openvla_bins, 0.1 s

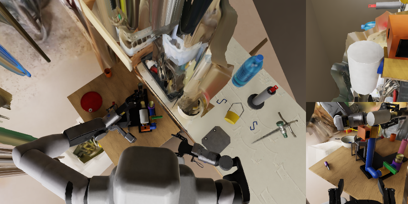R 86 195 1147, -90 -27 35, 37 -88 28, 70. L -55 -36 1114, 77 -64 -4, 24 22 95, 20. Camera 1223, 1 -30 -95

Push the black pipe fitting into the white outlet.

128 128 128 128 128 128 255 129 129 129 126 130 131 0
